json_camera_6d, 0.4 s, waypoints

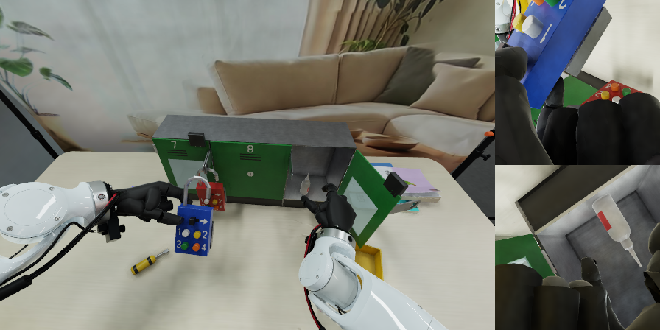R 199 99 627, -46 -36 81, -87 35 -34, 57, tips -22 -117 201, -19 -187 197, -20 -127 109, -5 -129 101, 11 -124 92. L -134 108 458, 93 37 -3, 7 -10 99, 21, tips -21 121 189, -25 152 183, -34 122 110, -15 126 105, -3 128 97. Camera 613, -1 -71 -70
{"right": {"position": [0.199, 0.099, 0.627], "rotation": [0.160, 0.868, 0.469, -0.874, 0.346, -0.342], "gripper": 0.057, "thumb": [-0.022, -0.117, 0.201], "index": [-0.019, -0.187, 0.197], "middle": [-0.020, -0.127, 0.109], "ring": [-0.005, -0.129, 0.101], "little": [0.011, -0.124, 0.092]}, "left": {"position": [-0.134, 0.108, 0.458], "rotation": [-0.365, 0.923, 0.121, 0.074, -0.101, 0.992], "gripper": 0.021, "thumb": [-0.021, 0.121, 0.189], "index": [-0.025, 0.152, 0.183], "middle": [-0.034, 0.122, 0.110], "ring": [-0.015, 0.126, 0.105], "little": [-0.003, 0.128, 0.097]}}

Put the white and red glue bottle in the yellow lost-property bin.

{"right": {"position": [0.191, 0.082, 0.669], "rotation": [0.159, 0.867, 0.472, -0.873, 0.347, -0.342], "gripper": 0.056, "thumb": [-0.022, -0.117, 0.201], "index": [-0.019, -0.187, 0.197], "middle": [-0.020, -0.127, 0.109], "ring": [-0.005, -0.129, 0.101], "little": [0.011, -0.124, 0.092]}, "left": {"position": [-0.134, 0.108, 0.458], "rotation": [-0.365, 0.923, 0.120, 0.074, -0.100, 0.992], "gripper": 0.000, "thumb": [-0.021, 0.121, 0.189], "index": [-0.025, 0.152, 0.183], "middle": [-0.034, 0.122, 0.110], "ring": [-0.015, 0.126, 0.104], "little": [-0.003, 0.128, 0.097]}}
